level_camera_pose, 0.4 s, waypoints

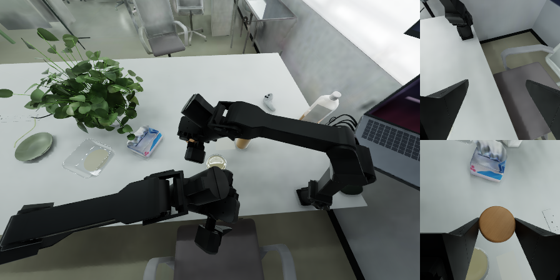R -71 413 226, -55 80 26, 19 -18 97, 45. L 63 416 -15, 69 69 -20, -28 0 -96, 86. Camera 603, 0 88 47, 100 0 0
R482603307445580526519482597045 L516604246569569480472500404086

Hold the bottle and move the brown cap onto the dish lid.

R507626295438574525531494595001
